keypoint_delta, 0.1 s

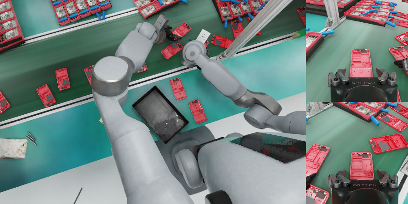R 266 795 473, 35 77 54, 84 0 -55, 83. L 135 780 553, 57 64 51, 67 0 -75, 81. Camera 805, 0 98 19, 100 0 0

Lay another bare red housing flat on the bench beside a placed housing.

R501506500504499498497499503 L500500500503500497497500503
